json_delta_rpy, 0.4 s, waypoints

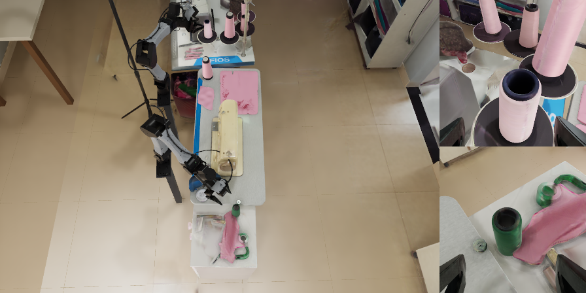R 315 -510 115, 61 -54 -58, -67 -75 -1, 70. L 250 508 278, 84 35 -42, 40 -92 4, 68. Camera 262 -1008 1647, 3 45 -89, 100 -8 -1

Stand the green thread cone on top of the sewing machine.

{"right": {"position": {"x": -0.5, "y": 0.2, "z": -5.0}, "rotation": {"roll": 0.4, "pitch": 0.5, "yaw": 0.0}, "grip": 0.72}, "left": {"position": {"x": -7.6, "y": -10.8, "z": 18.3}, "rotation": {"roll": 1.0, "pitch": -0.6, "yaw": -1.5}, "grip": 0.70}}
